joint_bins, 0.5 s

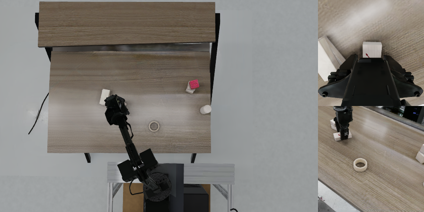R joints 27 18 18 0 53 57, 288 153 20, -1 0 -100, -50 -87 1, 46. Camera 214 -6 1150, 7 0 -100, 1 -100 0

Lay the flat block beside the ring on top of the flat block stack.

128 131 132 128 121 128 211
